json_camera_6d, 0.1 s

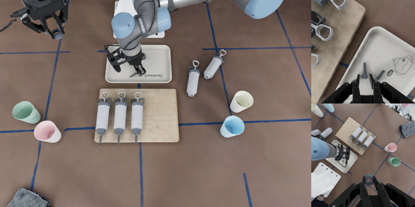R -315 -227 635, -3 42 91, -79 55 -28, 32. L -77 -152 935, 10 34 93, -50 -79 34, 36. Camera 809, 4 -41 -91
{"right": {"position": [-0.315, -0.227, 0.635], "rotation": [0.617, 0.724, -0.310, -0.786, 0.549, -0.283], "gripper": 0.032}, "left": {"position": [-0.077, -0.152, 0.935], "rotation": [-0.858, 0.504, -0.097, -0.504, -0.793, 0.342], "gripper": 0.036}}

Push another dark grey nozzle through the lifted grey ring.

{"right": {"position": [-0.315, -0.227, 0.635], "rotation": [0.616, 0.724, -0.310, -0.787, 0.548, -0.283], "gripper": 0.000}, "left": {"position": [-0.077, -0.153, 0.934], "rotation": [-0.858, 0.504, -0.097, -0.504, -0.793, 0.342], "gripper": 0.032}}
